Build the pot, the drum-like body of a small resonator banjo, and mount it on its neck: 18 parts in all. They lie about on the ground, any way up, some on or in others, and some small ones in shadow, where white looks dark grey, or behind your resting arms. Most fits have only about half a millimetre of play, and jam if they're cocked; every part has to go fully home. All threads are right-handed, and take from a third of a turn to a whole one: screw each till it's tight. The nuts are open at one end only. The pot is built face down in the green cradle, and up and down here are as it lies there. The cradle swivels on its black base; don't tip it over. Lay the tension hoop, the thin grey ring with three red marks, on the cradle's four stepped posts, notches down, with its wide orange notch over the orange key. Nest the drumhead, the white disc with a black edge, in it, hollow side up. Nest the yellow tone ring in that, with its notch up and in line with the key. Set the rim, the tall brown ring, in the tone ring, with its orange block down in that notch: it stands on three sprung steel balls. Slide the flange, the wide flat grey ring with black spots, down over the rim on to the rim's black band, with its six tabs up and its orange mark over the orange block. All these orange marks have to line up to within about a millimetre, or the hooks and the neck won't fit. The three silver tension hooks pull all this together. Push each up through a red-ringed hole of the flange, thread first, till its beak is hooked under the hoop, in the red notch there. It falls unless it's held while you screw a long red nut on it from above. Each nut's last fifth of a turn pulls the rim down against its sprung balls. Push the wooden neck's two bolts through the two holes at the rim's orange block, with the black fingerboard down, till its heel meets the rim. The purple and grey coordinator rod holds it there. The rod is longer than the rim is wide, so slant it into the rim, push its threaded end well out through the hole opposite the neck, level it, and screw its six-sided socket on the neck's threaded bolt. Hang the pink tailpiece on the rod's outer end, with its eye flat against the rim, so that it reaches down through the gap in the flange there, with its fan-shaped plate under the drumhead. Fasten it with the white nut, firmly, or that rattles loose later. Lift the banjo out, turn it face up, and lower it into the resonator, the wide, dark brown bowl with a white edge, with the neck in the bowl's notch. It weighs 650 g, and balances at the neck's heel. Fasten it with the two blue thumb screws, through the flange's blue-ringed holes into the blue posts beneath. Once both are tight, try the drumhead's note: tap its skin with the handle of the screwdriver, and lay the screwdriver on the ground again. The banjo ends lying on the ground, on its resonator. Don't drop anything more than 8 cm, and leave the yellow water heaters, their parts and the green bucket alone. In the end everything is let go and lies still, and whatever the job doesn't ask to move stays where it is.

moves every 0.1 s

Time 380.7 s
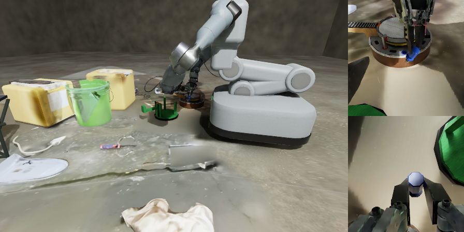C524 R533617620480585452403476498017e611499692 L522597598541535584590500457100e516521463

R503497544478518490490 L506525529498506501500
R505498543477518489490 L506526529497507501500
R505505543479516491490 L505525530497507502500
R507513542482514491490 L504525530498506502500e497519541
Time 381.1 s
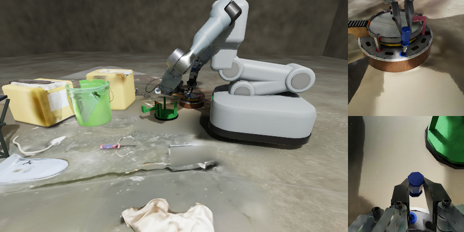C524 R535615634478568430403494525017e611497693 L525606611548538579585501448100e512528479

R506522528491509494490 L505526528498506501500e500518542
R503525518499504498490 L505526529497506501500
R502515505 L504524527497506501500
R501506502e503508496 L503522525498506501500
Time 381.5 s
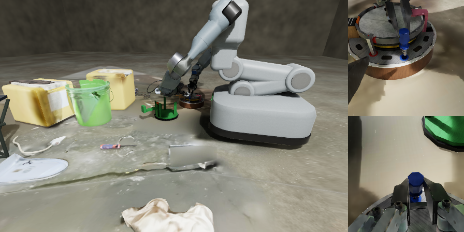C524 R536622639476565428405499531017e611503691 L528613621554540574581500441100e511534494

Re503505497 L500515513498503501500
L498508502
L497503497
L498502498
